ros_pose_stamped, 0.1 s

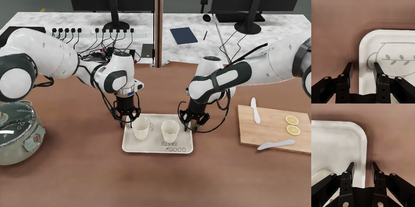R 489 -143 17, -20 15 -97, 1 -99 -16, 39. L 508 151 17, -19 1 -98, 2 -100 -1, 40. Camera -208 6 874, 71 1 -71, 2 -100 0
right_pose: {position: {x: 0.4891, y: -0.1425, z: 0.0172}, orientation: {x: -0.992, y: -0.013, z: 0.097, w: 0.077}}
right_gripper: {position: 0.0391}
left_pose: {position: {x: 0.5077, y: 0.1514, z: 0.0174}, orientation: {x: -0.995, y: -0.008, z: 0.094, w: 0.005}}
left_gripper: {position: 0.0403}

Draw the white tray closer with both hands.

right_pose: {position: {x: 0.4858, y: -0.1455, z: 0.0206}, orientation: {x: -0.991, y: -0.017, z: 0.100, w: 0.081}}
right_gripper: {position: 0.0396}
left_pose: {position: {x: 0.5015, y: 0.1497, z: 0.0224}, orientation: {x: -0.995, y: -0.007, z: 0.099, w: -0.002}}
left_gripper: {position: 0.0405}
